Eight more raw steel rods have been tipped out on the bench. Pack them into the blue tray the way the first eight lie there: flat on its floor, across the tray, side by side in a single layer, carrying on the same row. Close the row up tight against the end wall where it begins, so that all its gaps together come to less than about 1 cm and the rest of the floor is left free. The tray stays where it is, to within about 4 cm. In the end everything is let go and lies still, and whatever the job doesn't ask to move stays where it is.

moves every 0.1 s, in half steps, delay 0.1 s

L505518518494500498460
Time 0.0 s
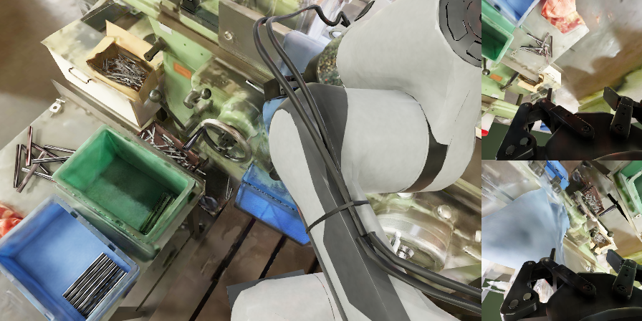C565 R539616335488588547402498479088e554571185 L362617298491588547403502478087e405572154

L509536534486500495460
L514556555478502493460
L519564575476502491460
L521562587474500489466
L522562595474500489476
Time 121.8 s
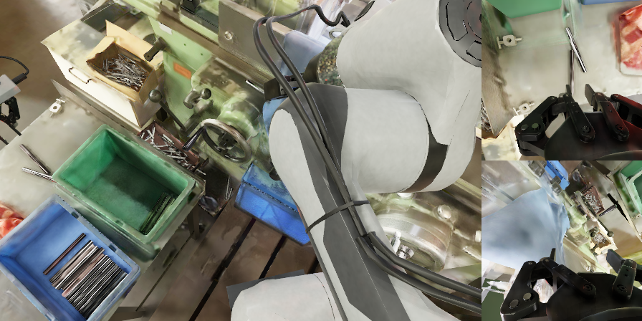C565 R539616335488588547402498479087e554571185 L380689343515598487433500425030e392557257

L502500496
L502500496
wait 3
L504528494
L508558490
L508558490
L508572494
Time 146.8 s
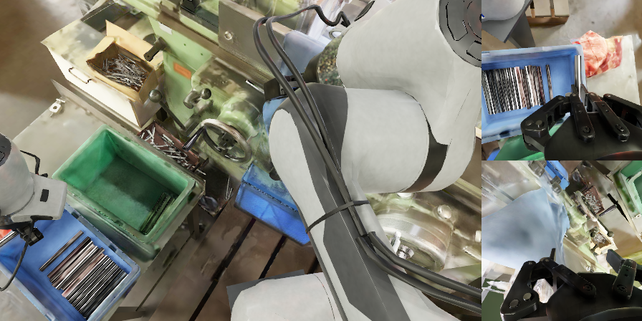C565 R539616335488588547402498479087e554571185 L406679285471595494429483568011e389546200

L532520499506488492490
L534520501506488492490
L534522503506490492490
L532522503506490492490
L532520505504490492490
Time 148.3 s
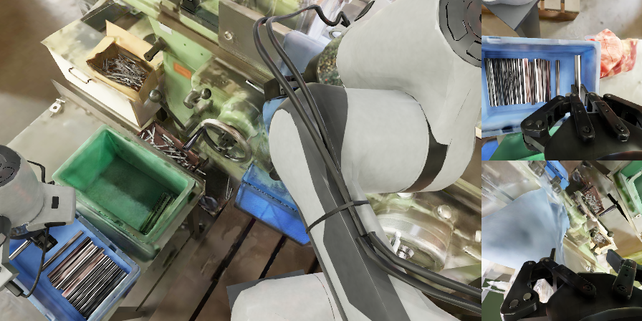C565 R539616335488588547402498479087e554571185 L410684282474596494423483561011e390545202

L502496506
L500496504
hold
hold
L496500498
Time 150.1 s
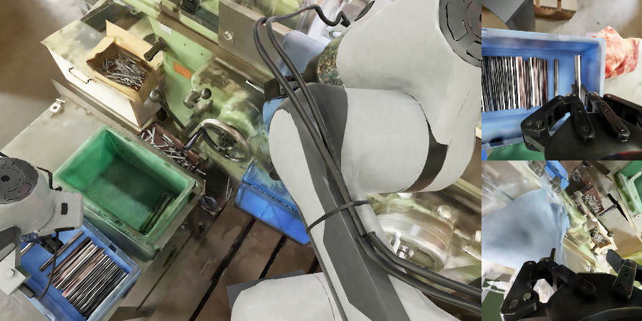C565 R539616335488588547402498479087e554571185 L409692283470595497423477560011e394545211

L500592502500502500490
L504576504
L508564508498502494490
L512552512498502492490
L512544512498502492490
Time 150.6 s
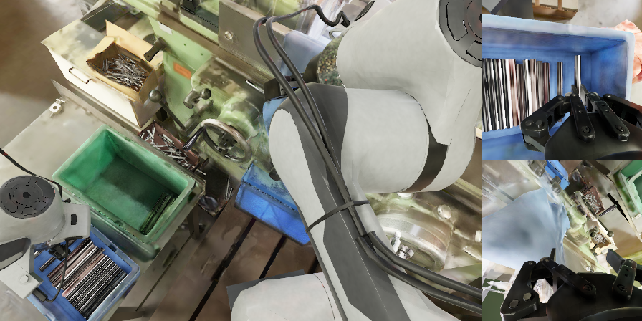C565 R539616335488588547402498479087e554571185 L408707282470595496423478560011e399546230

L510536510498502492490
L510526508500502494490
L512516506
L514510503
L518504499
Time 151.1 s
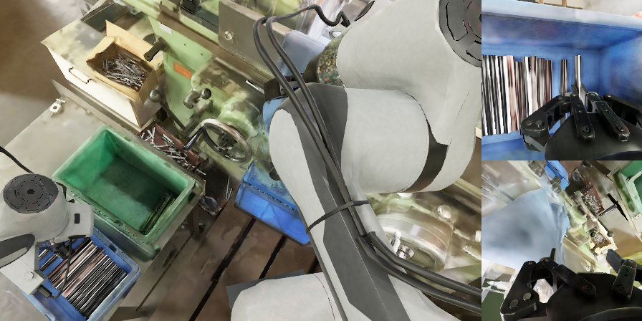C565 R539616335488588547402498479087e554571185 L408711282471596493423481560011e400548236

L518504499504502496490
L522502497504502496490
L526502493
L524502493504502496514
L522502493504502496506
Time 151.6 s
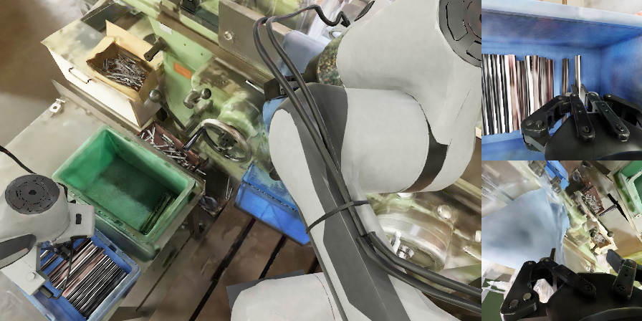C565 R539616335488588547402498479087e554571185 L409711282471596494423481560011e401548237

L518502495504502496506
L516502495
L516502495
L514502495
L512502492
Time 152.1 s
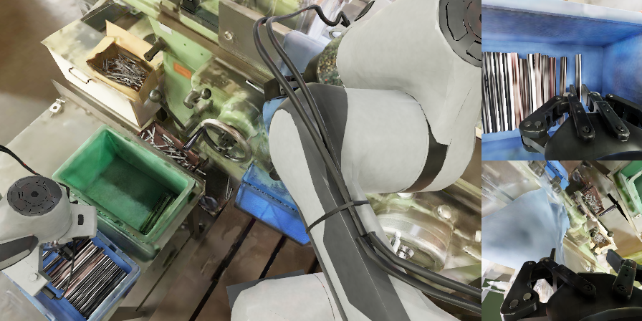C565 R539616335488588547402498479087e554571185 L411711282472596494423481560017e401548237

L506502492
L502502494
L498502496
L498500496
L498500496
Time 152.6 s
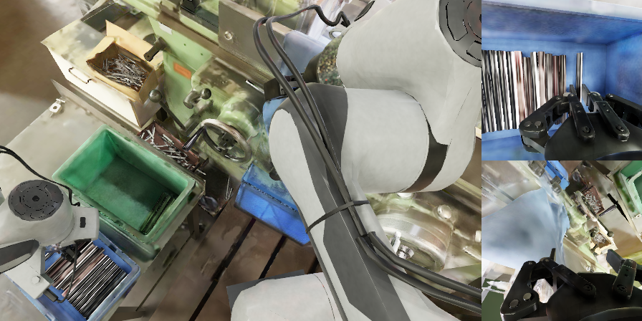C565 R539616335488588547402498479087e554571185 L412711281473596496423481561017e401548237

L498500496
hold
hold
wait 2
L498484498
L498468498
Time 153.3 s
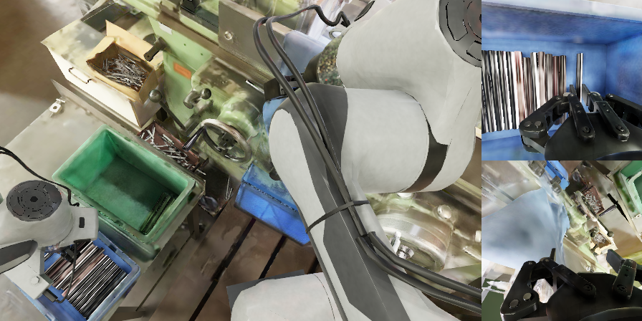C565 R539616335488588547402498479087e554571185 L412711281473596496423481560017e401548235

L494456502502500504500
L490448508502500506500
L479454515506500512483
L473462523507502514483
L473482523506500512486
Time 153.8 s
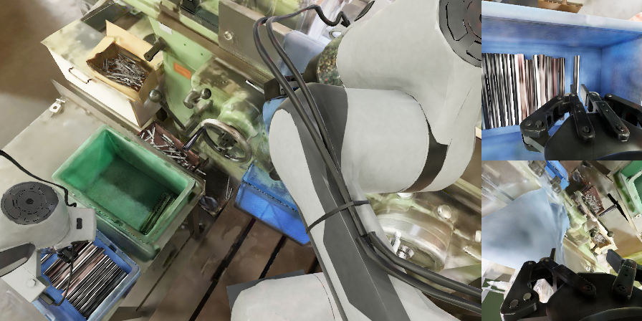C565 R539616335488588547402498479087e554571185 L411706281471596498423478560004e400546230

L475498521504500510500
L479510519500498506500
L485518517
L491522518496496500500
L495520520
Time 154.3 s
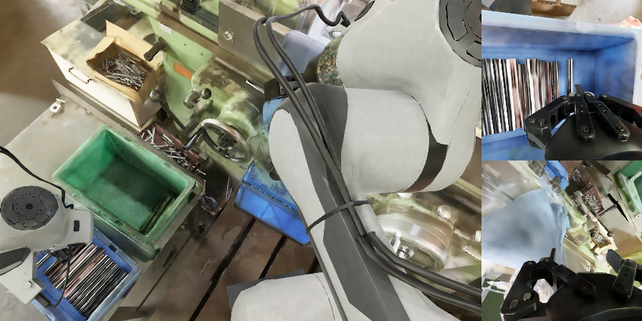C565 R539616335488588547402498479087e554571185 L408707281469595500425475561000e400546230

L499520524
L499520528498498496500
L501522530
L499518530
L499518528
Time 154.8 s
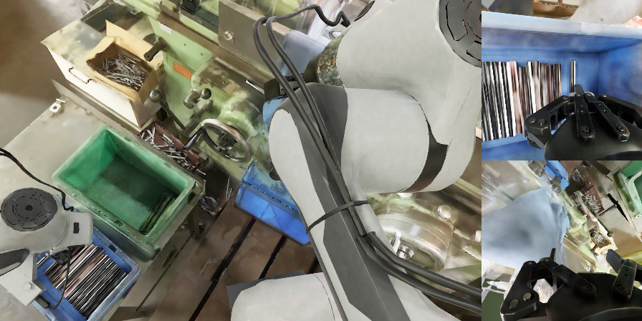C565 R539616335488588547402498479087e554571185 L408709280470595499424477561000e400547233

L499518528
L499518526496496498500
L501518526496496498500
L501518526496496498500
L501518524
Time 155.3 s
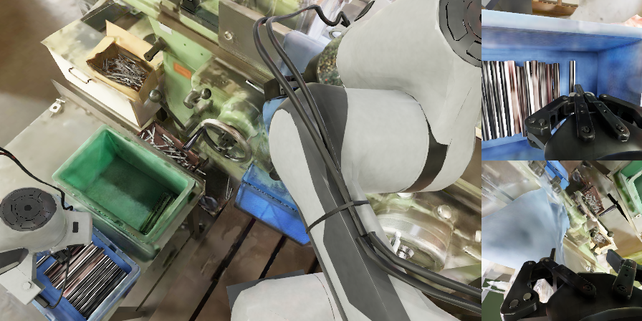C565 R539616335488588547402498479087e554571185 L408709281470595499424476561000e400547233

L501518524
L503518522
L503516522
L503516520
L503516520
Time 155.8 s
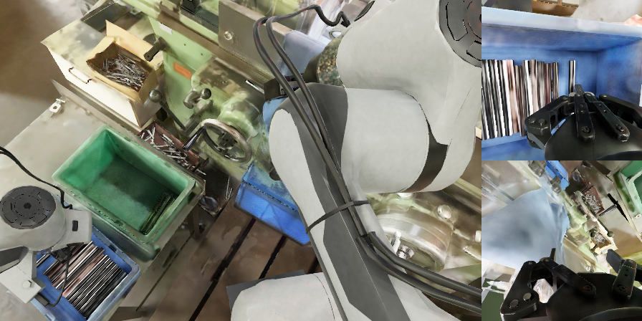C565 R539616335488588547402498479087e554571185 L408709281470595499424477560000e400547233

L503516520
L503516520
L503516520
L503516520
L503516520
L503516520
L503516520
L503514516
L501510516
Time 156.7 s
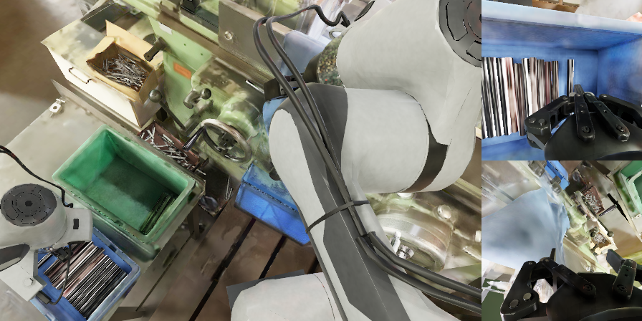C565 R539616335488588547402498479087e554571185 L408710282470595498423477560000e400547235

L501506514
L500502510
L500498506
L500496504
L500496500
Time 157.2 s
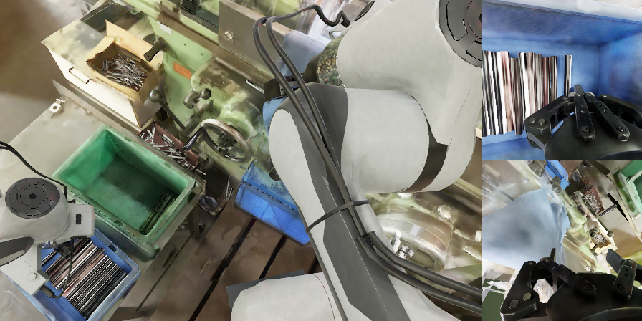C565 R539616335488588547402498479087e554571185 L408712284471596497423479560000e400549239

L500496500
L498496498
L498496500
L498496500
L498496500
L498496500
L498496500
L500496498
L502496496
L506496492
L510496488
L511496486
L513496482
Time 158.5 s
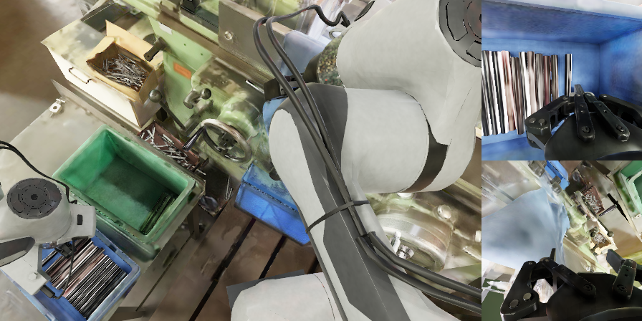C565 R539616335488588547402498479087e554571185 L409712284471596497424479561000e400549239

L515496481
L515496479
L511496480
L507496480
L505498482
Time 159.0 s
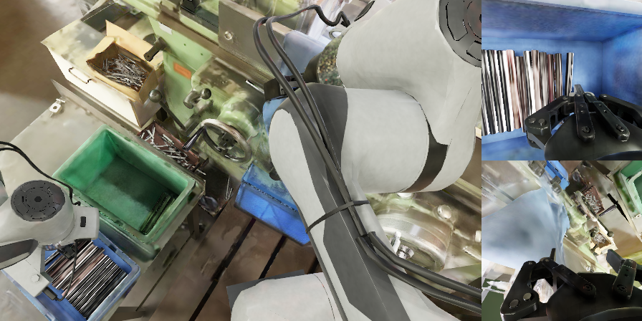C565 R539616335488588547402498479087e554571185 L411712283471596497424479562000e401548238

L505498482
L505498484
L503498486
L500498490
L500498492
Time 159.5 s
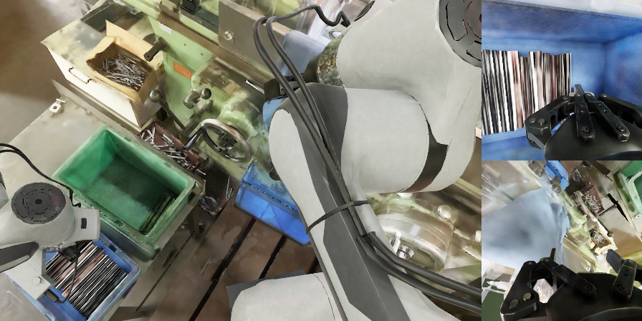C565 R539616335488588547402498479087e554571185 L411711282471596497423478560000e401548237

L498500492
L498502494
L498504496
L498504498
L498504498
L498504498
L500504498
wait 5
L500482500
L498460502
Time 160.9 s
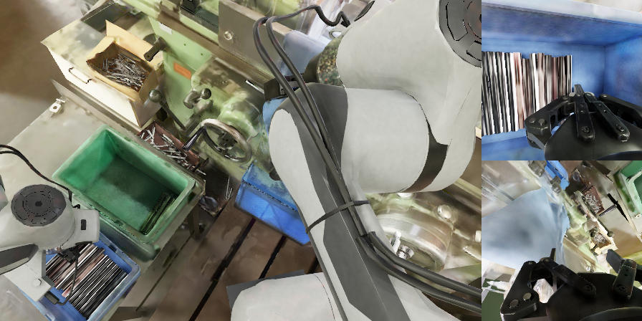C565 R539616335488588547402498479087e554571185 L411711281470595497423478559000e401547234

L504420498494502494500
L508384498494506490500
L516346501495508486500
L524324499497510482500
L520358499501508484540
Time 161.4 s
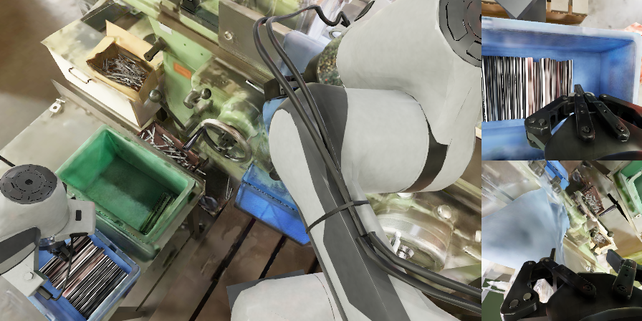C565 R539616335488588547402498479087e554571185 L414697278474596487421487560000e398545219

L536362495501508480540
L550364490497506480540
L559370486493506480540
L562374492493506480540
L544406502497506484540
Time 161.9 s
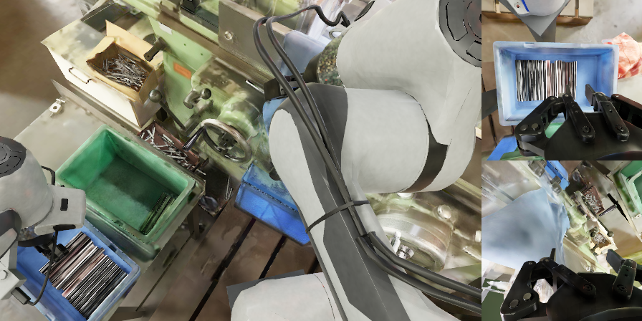C565 R539616335488588547402498479087e554571185 L421676274482597484421495561041e390547196

L526438507499506486540
L512462510500504490537
L508474510500504492527
L508476510500502492518
L508476510500502492509
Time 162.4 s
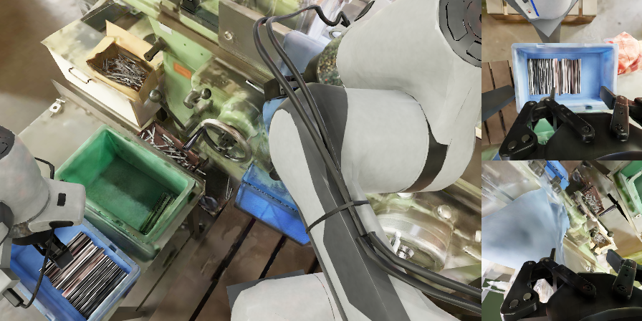C565 R539616335488588547402498479087e554571185 L424671274484597484422497562087e387548191

L506478510500502494500
L504482508
L502490504
hold
hold
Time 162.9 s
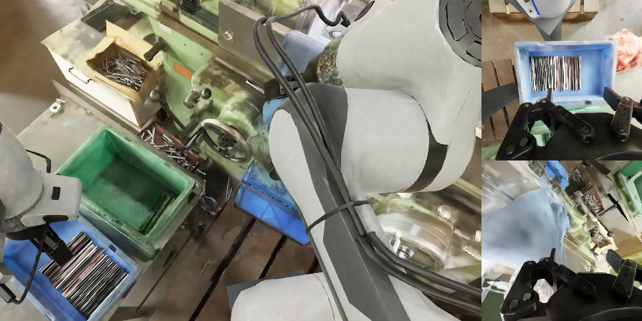C565 R539616335488588547402498479087e554571185 L425668275487598484422500563087e385548190

hold
hold
hold
hold
hold
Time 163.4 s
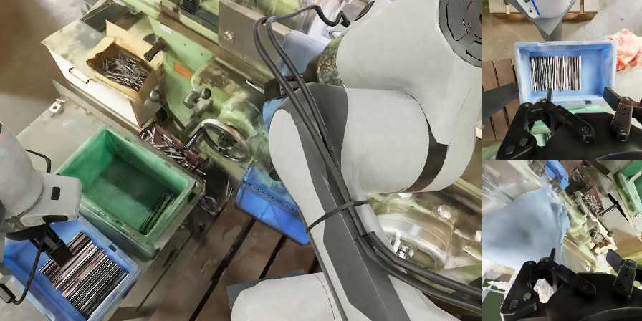C565 R539616335488588547402498479087e554571185 L425668275487598484422500563087e385548190

hold
hold
hold
hold
hold
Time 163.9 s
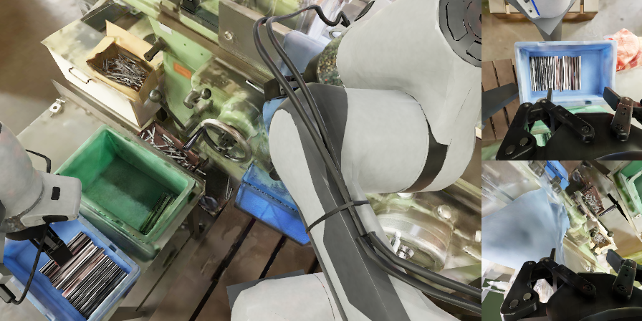C565 R539616335488588547402498479087e554571185 L425668275487598484422500563087e385548190

hold
hold
hold
hold
hold
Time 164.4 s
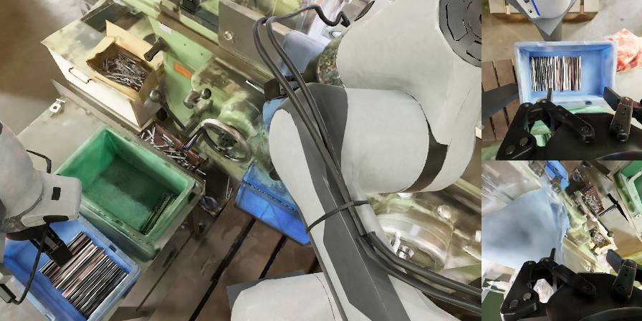C565 R539616335488588547402498479087e554571185 L425668275487598484422500563087e385548190

done
